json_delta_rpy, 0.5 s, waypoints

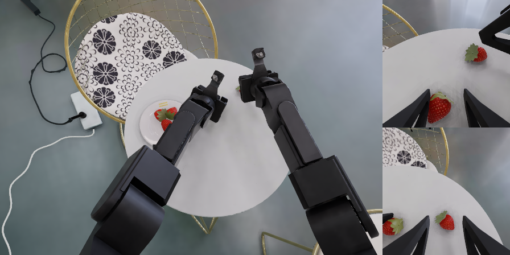R 673 -188 81, 73 13 -67, 18 -98 0, 45. L 650 -96 31, 65 -46 -61, -57 -82 0, 46. Camera 192 30 851, 40 -5 -91, -6 -100 3

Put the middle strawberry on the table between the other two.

{"right": {"position": {"x": -1.3, "y": 2.5, "z": -0.1}, "rotation": {"roll": 0.2, "pitch": 0.3, "yaw": -0.4}, "grip": 0.46}, "left": {"position": {"x": -21.2, "y": 31.0, "z": 53.5}, "rotation": {"roll": -0.1, "pitch": -0.1, "yaw": 0.8}, "grip": 0.47}}
